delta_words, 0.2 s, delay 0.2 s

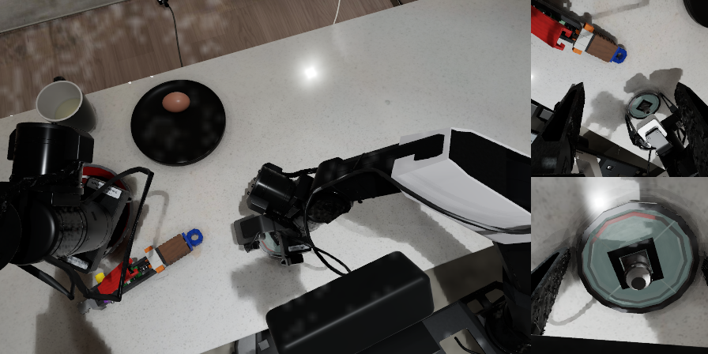R 29 700 121, -24 97 -5, -19 0 98, 99. L -206 497 99, -1 97 23, 38 -21 90, 66. Camera 718, 0 95 32, 100 0 0

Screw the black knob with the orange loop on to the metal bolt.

R right 1 up 6 tipaway 0 open 2 L right 0 open 1
